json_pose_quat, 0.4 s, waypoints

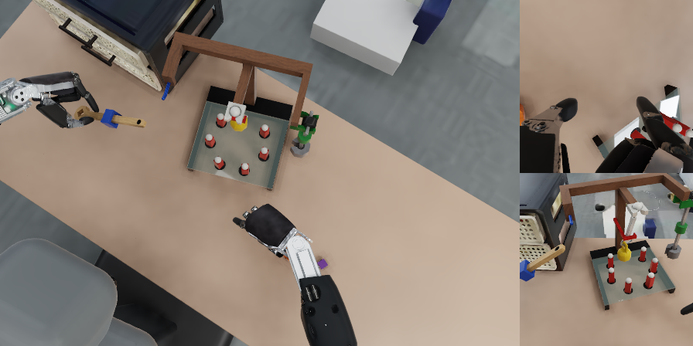R 324 -179 83, 7 47 -88, 19 86 47, 60, tips 22 4 163, 10 76 151, -2 34 79, -16 33 80, -26 24 71. L 408 206 159, 5 -60 -80, 100 3 4, 12, tips -23 31 158, -10 52 146, 2 34 81, 17 32 80, 27 23 72. Camera 226 -231 1097, 21 8 -97, 39 -92 1
{"right": {"position": [0.324, -0.179, 0.083], "rotation": [0.013, 0.102, 0.964, 0.245], "gripper": 0.060, "thumb": [0.022, 0.004, 0.163], "index": [0.010, 0.076, 0.151], "middle": [-0.002, 0.034, 0.079], "ring": [-0.016, 0.033, 0.080], "little": [-0.026, 0.024, 0.071]}, "left": {"position": [0.408, 0.206, 0.159], "rotation": [0.241, 0.666, 0.675, -0.209], "gripper": 0.012, "thumb": [-0.023, 0.031, 0.158], "index": [-0.010, 0.052, 0.146], "middle": [0.002, 0.034, 0.081], "ring": [0.017, 0.032, 0.080], "little": [0.027, 0.023, 0.072]}}

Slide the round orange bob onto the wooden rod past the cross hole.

{"right": {"position": [0.316, -0.239, 0.064], "rotation": [0.155, 0.032, 0.982, 0.106], "gripper": 0.067}, "left": {"position": [0.408, 0.206, 0.160], "gripper": 0.000, "thumb": [-0.023, 0.030, 0.159]}}
